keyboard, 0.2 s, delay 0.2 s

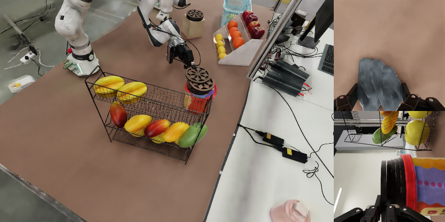R 191 666 774, 37 0 -93, 0 100 0, 10. L 41 865 1371, 1 100 0, -98 1 -18, 75. Camera 871, 5 81 58, 100 -6 0

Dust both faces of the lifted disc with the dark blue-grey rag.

R> a2 r6 w1 x10 L> r14 x40
